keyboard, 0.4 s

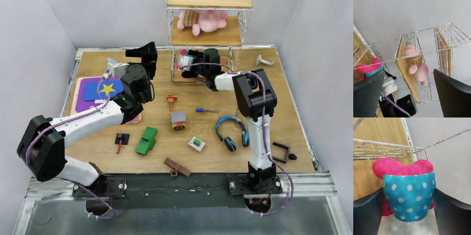R 43 755 737, -66 27 70, 30 -77 57, 72. L -112 542 567, -15 -2 99, 24 -97 2, 82. Camera 861, -2 87 49, 100 2 0

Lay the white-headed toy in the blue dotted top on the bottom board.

R> a1 r2 x40
